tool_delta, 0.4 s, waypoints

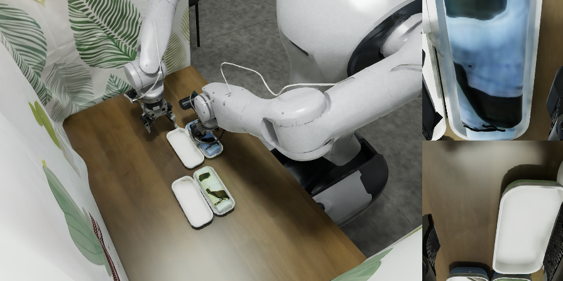R -184 792 620, 0 100 -1, 81 0 59, 81. L -26 829 607, -14 96 25, 85 -1 52, 81. Camera 873, -1 82 57, 100 1 0

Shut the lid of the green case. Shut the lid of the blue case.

R500500500500500500501 L482466461501500501476
